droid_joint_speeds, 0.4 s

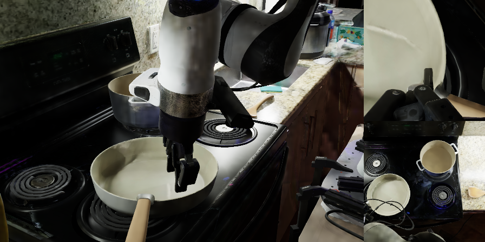R joints 25 16 35 -123 -32 129 34, 329 441 186, 19 -18 -97, -71 65 -26, 49. Camera -16 1007 594, 46 -79 -41, -86 -51 0

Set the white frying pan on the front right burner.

[0.04, 0.24, -0.14, 0.00, -0.26, 0.18, 0.16, 0.45]
